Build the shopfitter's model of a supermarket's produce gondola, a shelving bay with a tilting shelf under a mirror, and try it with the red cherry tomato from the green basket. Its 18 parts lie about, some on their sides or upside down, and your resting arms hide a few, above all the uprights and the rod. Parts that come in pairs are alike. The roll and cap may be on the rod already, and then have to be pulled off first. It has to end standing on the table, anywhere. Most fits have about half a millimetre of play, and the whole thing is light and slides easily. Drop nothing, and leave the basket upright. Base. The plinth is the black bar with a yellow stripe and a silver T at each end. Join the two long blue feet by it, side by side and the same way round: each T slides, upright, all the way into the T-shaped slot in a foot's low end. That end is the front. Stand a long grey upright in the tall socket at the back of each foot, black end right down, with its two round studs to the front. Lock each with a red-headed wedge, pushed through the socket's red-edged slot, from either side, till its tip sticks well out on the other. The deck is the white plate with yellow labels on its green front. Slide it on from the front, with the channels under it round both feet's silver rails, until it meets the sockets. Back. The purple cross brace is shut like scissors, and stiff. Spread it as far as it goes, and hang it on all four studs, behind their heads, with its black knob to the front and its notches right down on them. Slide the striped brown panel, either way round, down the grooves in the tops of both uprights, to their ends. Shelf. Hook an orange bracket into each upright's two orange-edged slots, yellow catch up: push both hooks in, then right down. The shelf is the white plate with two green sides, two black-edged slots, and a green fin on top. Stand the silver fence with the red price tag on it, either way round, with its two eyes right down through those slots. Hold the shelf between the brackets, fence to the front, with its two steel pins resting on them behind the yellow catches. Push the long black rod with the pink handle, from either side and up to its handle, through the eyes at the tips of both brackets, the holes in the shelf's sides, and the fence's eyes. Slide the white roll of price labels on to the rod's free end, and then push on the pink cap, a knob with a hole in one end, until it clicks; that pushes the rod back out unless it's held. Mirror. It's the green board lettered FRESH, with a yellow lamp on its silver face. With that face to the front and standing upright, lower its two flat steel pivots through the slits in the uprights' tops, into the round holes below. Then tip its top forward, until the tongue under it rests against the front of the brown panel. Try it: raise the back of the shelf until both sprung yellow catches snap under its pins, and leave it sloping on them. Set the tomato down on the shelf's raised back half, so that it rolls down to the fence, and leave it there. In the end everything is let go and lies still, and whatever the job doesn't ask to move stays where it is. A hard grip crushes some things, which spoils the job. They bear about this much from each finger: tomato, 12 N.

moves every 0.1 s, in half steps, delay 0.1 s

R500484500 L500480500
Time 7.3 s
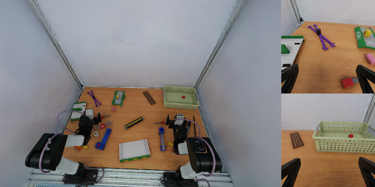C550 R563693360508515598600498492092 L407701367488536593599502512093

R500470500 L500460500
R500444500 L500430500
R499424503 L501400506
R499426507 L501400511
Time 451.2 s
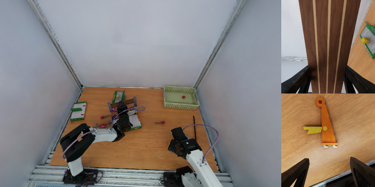C550 R558703300510598517587500450065 L464671370472499596503600502049

L504522500
L505522502
L504522500
L504522500
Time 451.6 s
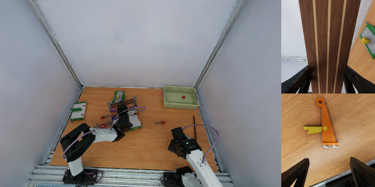C550 R558703300510598517587500450065 L464671370472498596503600503049

L504520500
L503520501
L504520503
L503520501
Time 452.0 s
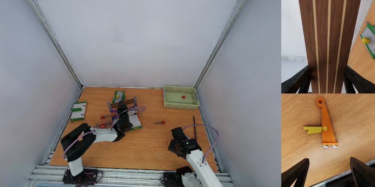C550 R558703300510598517587500450065 L464671370472498596503600503049

L503520501
L505520502
L503520501
L503520501
L503516501497500504514
L503512501497500504509
L503508501496500505508
L502490499
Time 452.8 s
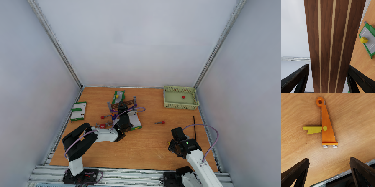C550 R558703300510598517587500450065 L464673371472499596501600502059

L500478500
L502482499
L500484500
L500486500
L502486499500500500511
L502486499500500500511
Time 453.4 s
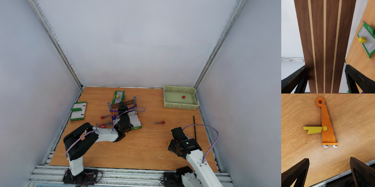C550 R558703300510598517587500450065 L464674371472499596501600501060

L500486500500500500508
L500484500
L501484497
L499482498
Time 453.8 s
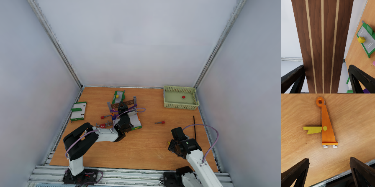C550 R558703300510598517587500450065 L464675371472500596501600500068

L500482500
L500480500
L500480500
L502482499
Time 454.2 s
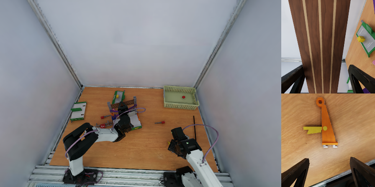C550 R558703300510598517587500450065 L464674371472500596500600500068

L502486499
L503492501
L503496501
hold
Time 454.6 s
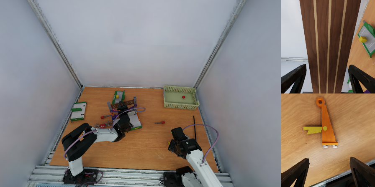C550 R558703300510598517587500450065 L464673370472500596501600501068

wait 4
L502502490
L506502481
L510504468
L510504456
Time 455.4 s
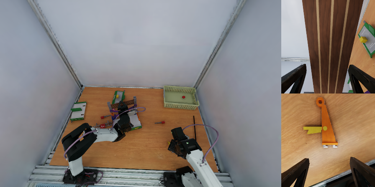C550 R558703300510598517587500450065 L465673370472499596501600501068

L506506452
L498508454
L494498463498498501500
L494484467499500503500
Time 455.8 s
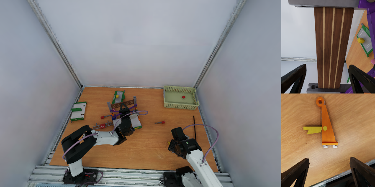C550 R558703300510598517587500450065 L468672364473499596501600501068

L495452457500506504480
L498432445498510508480
L495408423498516513486
L490392410497520515500
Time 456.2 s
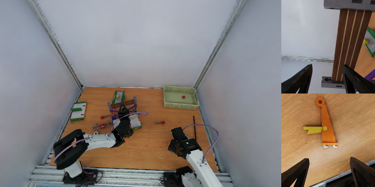C550 R558703300510598517587500450065 L469658357478496598505600505049

L479404405494522519500
L472418406493522520500
L490476439489518508500
L513528473482516496500
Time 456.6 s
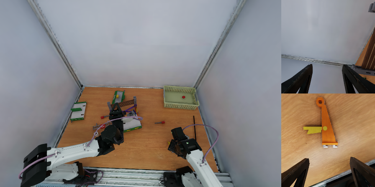C550 R558703300510598517587500450065 L465636343488493599510599508049

L538576507478510480500
L550590521477508465500
L552586524476504447500
L547584525476502438500
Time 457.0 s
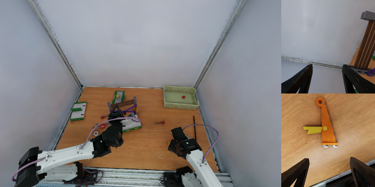C550 R558703300510598517587500450065 L468640342493501600521598501049

L537584523476498434500
L530588522475494432500
L520592521475486432500
L516592521474482430500
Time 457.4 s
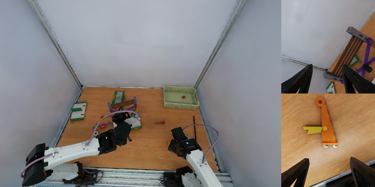C550 R558703300510598517587500450065 L475649345495514599554584491049

L508590519474476430500
L501590515474472430500
L492588511475468432500
L489588508476464434500
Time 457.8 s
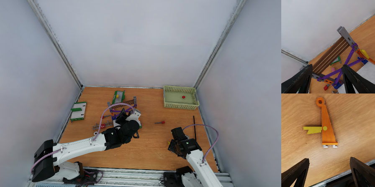C550 R558703300510598517587500450065 L477658347493526596580560490049

L481588503477458435500
L477586503479454436500
L470584500480450438500
L465584498482446441500
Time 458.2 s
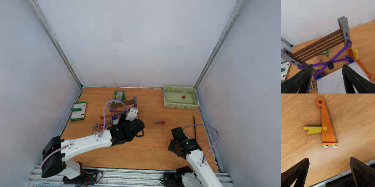C550 R558703300510598517587500450065 L477667347487538591595531501049

L465596512486448448500
L469610526490452456500
L472618540492464468500
L474616548493474479500
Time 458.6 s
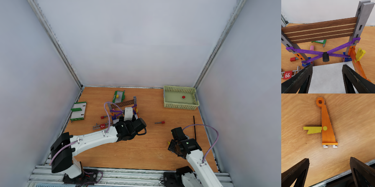C550 R558703300510598517587500450065 L474678351478547585598507521049

L479594541495484487500
L486574533498490492500
L492550518499494498500
L491538509
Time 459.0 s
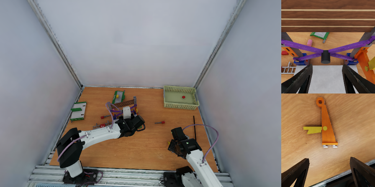C550 R558703300510598517587500450065 L473686356477550584596499527049

L488536502498498505500
L485536501497496506500
L482538501496496509500
L481536499496496509500
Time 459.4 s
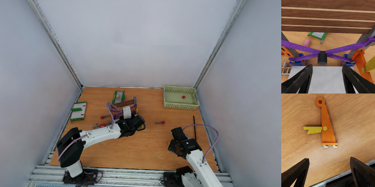C550 R558703300510598517587500450065 L473686356478549584596497526049

L481534499496498509500
L486524499497498506500
L494508501
L501496502
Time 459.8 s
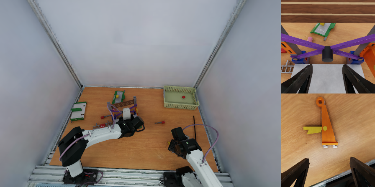C550 R558703300510598517587500450065 L471691356475551583596502527049

L501494502
L501494502
L503494501
L501494502
L501494502
L501494502
L501496502
L501496502
L501496502
L498502513
L495508521
L495512528503500501500
L495516521
L500520516
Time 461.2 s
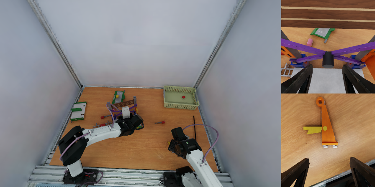C550 R558703300510598517587500450065 L470691360475549583596500529049

L499520512
L495524512
L493526513497504504500
L492528511497504504500
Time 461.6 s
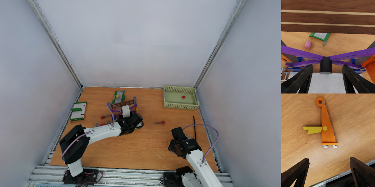C550 R558703300510598517587500450065 L469691362475548584596499529049

L495530507496504505500
L497528504496504505500
L499526498495504503500
L500522496495504503500
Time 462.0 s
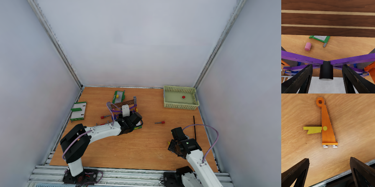C550 R558703300510598517587500450065 L469692364474547584596500529049

L499520494495504503500
L497522495493504504500
L497522495493504504500
L499520494495504503500
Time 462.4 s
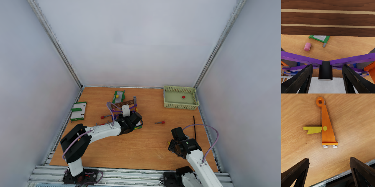C550 R558703300510598517587500450065 L469693364475547584596501528049

L500516496
L501508497
hold
hold
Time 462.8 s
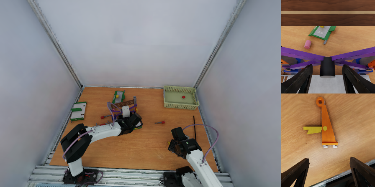C550 R558703300510598517587500450065 L469695363475549584596502527049

hold
hold
L500498500500500500460
L500498500500500500460
L500498500500500500466
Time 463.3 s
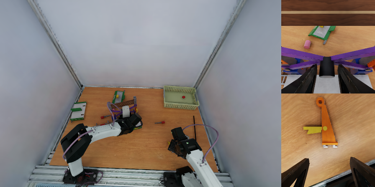C550 R558703300510598517587500450065 L469695363475549584596502527028

L500498500500500500481
L500498500500500500481
L500498500500500500481
L503500501
L506502499500504500490
L513502500500506500490
L519502501500510500490
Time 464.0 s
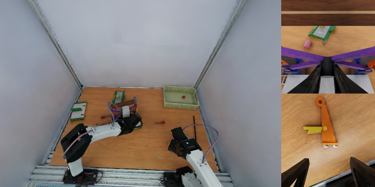C550 R558703300510598517587500450065 L469695364475549584596502527021

L526502502500512500490
L535502502500516500490
L542502502499518498490
L547502502501520497490
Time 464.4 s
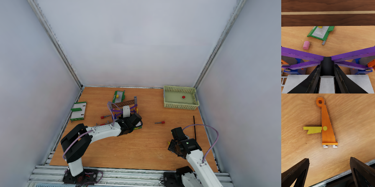C550 R558703300510598517587500450065 L470695364477548585597504524021

L550502505501522497490
L554502503500524496490
L558504503500526496490
L561504499500526496490
